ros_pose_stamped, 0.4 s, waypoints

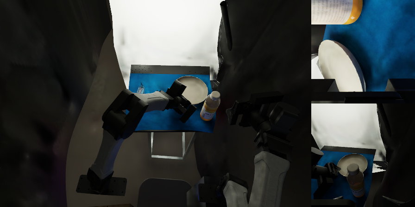R 267 -269 235, 90 23 -38, 23 -97 -5, 74. L 451 -61 32, 44 -46 -77, -54 55 -64, 28. Camera -123 27 852, 55 3 -84, 7 -100 1
right_pose: {position: {x: 0.2674, y: -0.2690, z: 0.2345}, orientation: {x: -0.827, y: -0.084, z: -0.550, w: 0.084}}
right_gripper: {position: 0.0740}
left_pose: {position: {x: 0.4512, y: -0.0609, z: 0.0318}, orientation: {x: -0.353, y: 0.872, z: -0.316, w: 0.124}}
left_gripper: {position: 0.0278}

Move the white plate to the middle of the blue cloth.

right_pose: {position: {x: 0.2687, y: -0.2679, z: 0.2472}, orientation: {x: -0.816, y: -0.105, z: -0.562, w: 0.082}}
right_gripper: {position: 0.0738}
left_pose: {position: {x: 0.4536, y: -0.0634, z: 0.0319}, orientation: {x: -0.356, y: 0.869, z: -0.317, w: 0.130}}
left_gripper: {position: 0.0279}
